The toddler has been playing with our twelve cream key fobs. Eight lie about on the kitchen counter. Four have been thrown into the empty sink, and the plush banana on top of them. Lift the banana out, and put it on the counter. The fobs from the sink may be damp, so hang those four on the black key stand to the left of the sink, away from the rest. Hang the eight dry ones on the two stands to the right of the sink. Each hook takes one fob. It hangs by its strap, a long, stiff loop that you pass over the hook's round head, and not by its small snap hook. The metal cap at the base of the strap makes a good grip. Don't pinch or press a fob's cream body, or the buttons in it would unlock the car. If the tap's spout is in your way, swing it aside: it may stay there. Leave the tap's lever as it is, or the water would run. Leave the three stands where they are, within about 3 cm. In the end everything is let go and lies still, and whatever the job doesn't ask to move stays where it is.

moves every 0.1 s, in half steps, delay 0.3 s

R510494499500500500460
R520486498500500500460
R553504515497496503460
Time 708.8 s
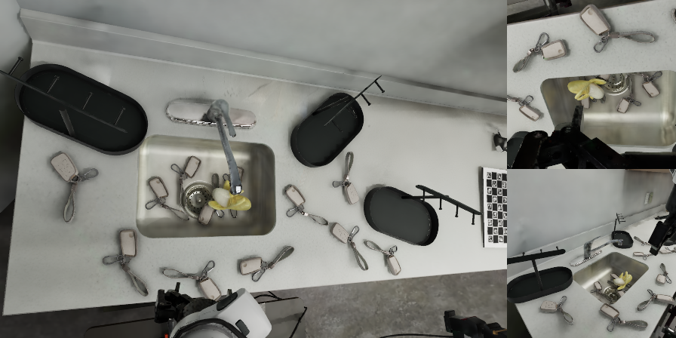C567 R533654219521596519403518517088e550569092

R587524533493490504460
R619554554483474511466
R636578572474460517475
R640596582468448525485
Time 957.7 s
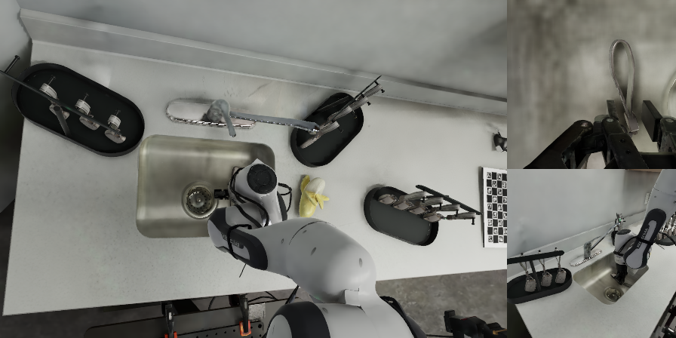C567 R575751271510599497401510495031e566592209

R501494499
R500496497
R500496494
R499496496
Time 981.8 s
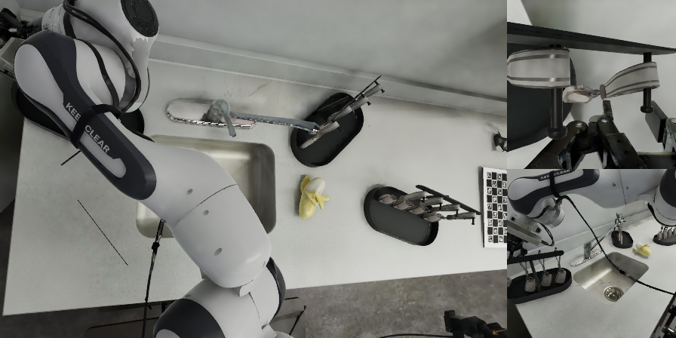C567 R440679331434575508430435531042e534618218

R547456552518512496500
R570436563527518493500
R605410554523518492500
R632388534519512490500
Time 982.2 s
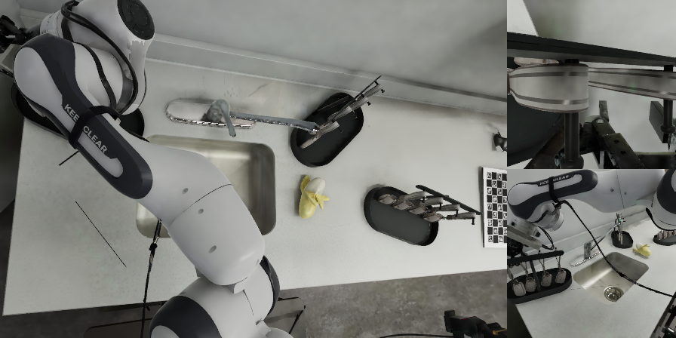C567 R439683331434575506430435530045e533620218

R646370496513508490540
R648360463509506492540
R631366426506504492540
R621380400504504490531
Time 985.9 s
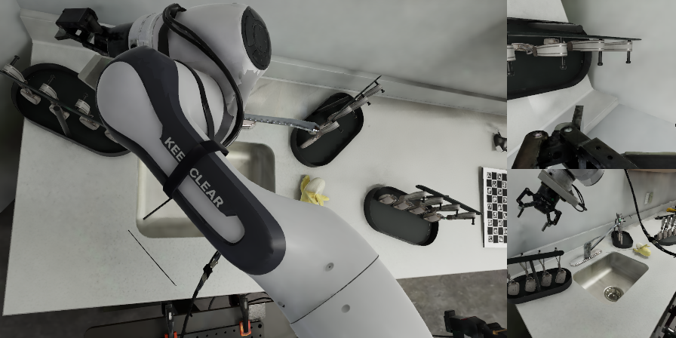C567 R475646320438575521430434529088e558576197

done
